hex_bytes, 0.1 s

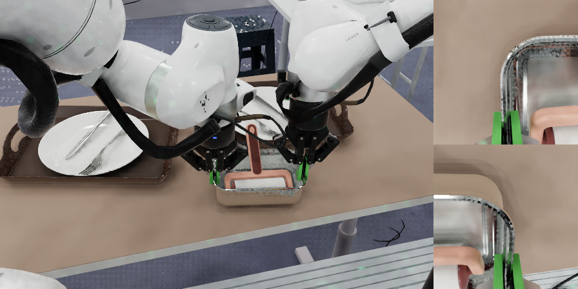R 175 574 655, 0 99 -14, 100 0 3, 8. L -5 575 646, 0 99 14, 100 0 3, 8. Camera 632, 0 61 79, 100 0 0

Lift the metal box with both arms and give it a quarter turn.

7DC7FF718800800800FFF81E800714800800800FF5
